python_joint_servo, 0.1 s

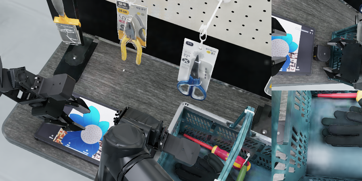R joints -47 -3 80 -68 -156 -58 -59, 479 12 54, 18 5 -98, -98 -6 -18, 75. L joints -34 54 -62 -94 22 20 -36, 464 177 105, 26 -58 -77, -96 -24 -15, 39. Camera 121 -151 943, 48 25 -84, 45 -89 0
right.servo_j([-0.814, -0.059, 1.391, -1.180, -2.727, -1.007, -1.027])
right.gripper.move(0.075)
left.servo_j([-0.596, 0.940, -1.081, -1.649, 0.378, 0.357, -0.627])
left.gripper.move(0.039)

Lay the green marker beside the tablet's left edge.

right.servo_j([-0.901, -0.147, 1.454, -1.408, -2.676, -1.084, -1.164])
right.gripper.move(0.066)
left.gripper.move(0.040)
